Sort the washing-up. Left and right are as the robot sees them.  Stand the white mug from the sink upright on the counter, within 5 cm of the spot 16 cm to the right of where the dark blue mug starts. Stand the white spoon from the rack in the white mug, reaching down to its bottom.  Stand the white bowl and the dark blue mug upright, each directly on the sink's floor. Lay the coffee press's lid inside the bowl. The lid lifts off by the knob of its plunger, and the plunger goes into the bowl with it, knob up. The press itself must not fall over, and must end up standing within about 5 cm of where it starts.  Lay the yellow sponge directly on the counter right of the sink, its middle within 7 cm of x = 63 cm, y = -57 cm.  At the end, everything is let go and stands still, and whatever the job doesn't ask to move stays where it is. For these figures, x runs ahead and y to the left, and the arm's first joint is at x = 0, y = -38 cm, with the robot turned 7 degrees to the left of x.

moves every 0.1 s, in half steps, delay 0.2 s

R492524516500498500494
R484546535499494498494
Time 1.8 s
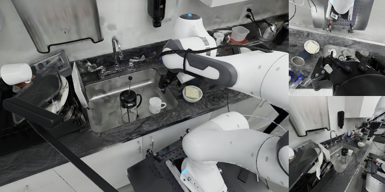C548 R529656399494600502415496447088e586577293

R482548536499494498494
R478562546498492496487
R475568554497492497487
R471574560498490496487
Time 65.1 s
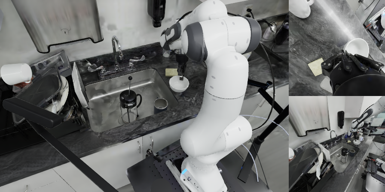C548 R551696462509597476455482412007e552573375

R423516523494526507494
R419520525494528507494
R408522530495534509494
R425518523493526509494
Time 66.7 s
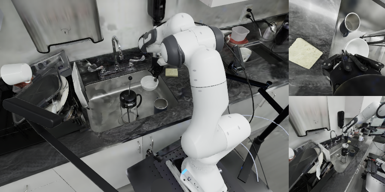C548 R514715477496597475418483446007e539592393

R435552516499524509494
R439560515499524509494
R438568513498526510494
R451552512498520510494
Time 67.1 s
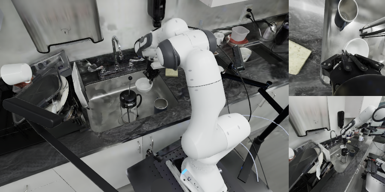C548 R506724479493597476412483455007e536598396

R459554511498514510494
R467550509498510510494
R470546511499510509494
R472538510499510509494
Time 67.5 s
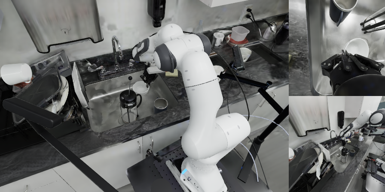C548 R502733479492597476410483460007e533604399

R474532506499508509494
R476526506498508510494
R478520505498506512494
R478518505498506512494
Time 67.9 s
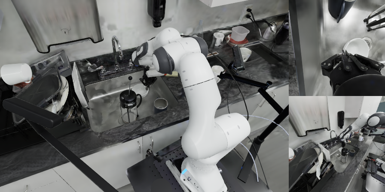C548 R501739479492597476409483462007e532608401

R479514507500506511494
R479514507500506511494
R478514505498506512494
R480514504498506512494
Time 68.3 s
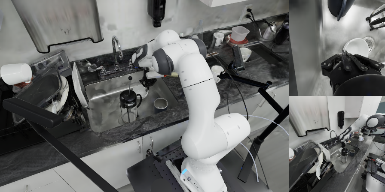C548 R501742480492597477409484462007e532610402

R480510504498506512494
R480508504498506512494
R482508503498506512494
R482508503498506512494
R486508504499504509494
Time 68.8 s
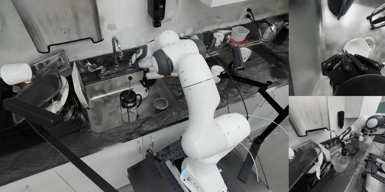C548 R500743480491597477409483463007e532611402

R490506502499500507494
R494504500
R496504500
R497502499500498500528
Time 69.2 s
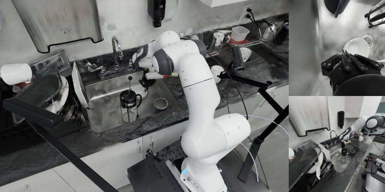C548 R499744480487596476409479465007e533611403

R498502496500498500528
R498502496500500500528
R501502497499500498516
R504498500
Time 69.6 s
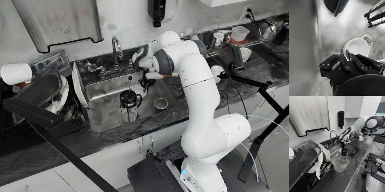C548 R498744480486596476409478465031e533612403

R504494500
R504494500
R506494500
R506496498
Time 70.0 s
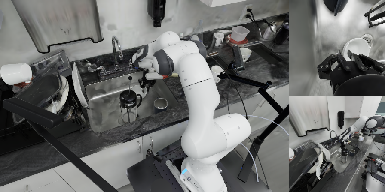C548 R498745480486596476409478465035e533612404

R506496498
R505496496
R503496497
R502496495
R500496496
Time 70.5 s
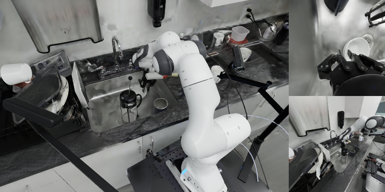C548 R498745481486596476409479465035e533612404

R500496496
R500496496
R501496497
R501496497
R502496499
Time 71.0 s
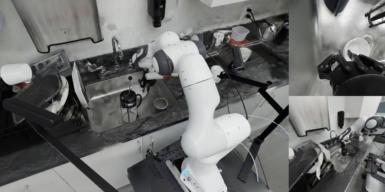C548 R498744480487596476409479464035e533612403

hold
hold
hold
hold
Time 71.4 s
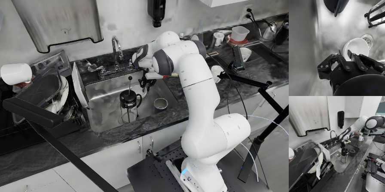C548 R498744480487596476409479465035e533612403

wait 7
R503482503
R506462508
R505436507
R503416503
R498388490503500501500
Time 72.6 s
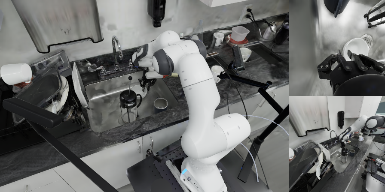C548 R499741481488596476409479465035e533610402

R494370476504500498500
R488358455506500498500
R482354436508500494500
R478358422508500494506
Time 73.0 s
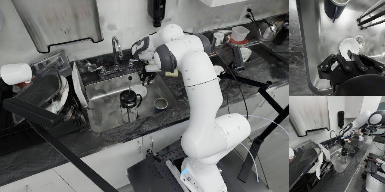C548 R498724481488597477409480464035e534600397

R478364412510500494506
R478368407511500495510
R481370408511500495505
R482372410511500495509
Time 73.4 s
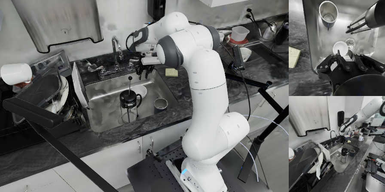C548 R493703471491598481408485464041e536585384

R483372412511500495505
R481374413509500496507
R481374413510500498500
R479374413512500497500
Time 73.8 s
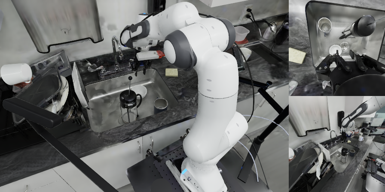C548 R489684459494599486408489463050e541573369

R478376412512500497500
R475376409512500497500
R474378407512498497500
R474386407512498497500
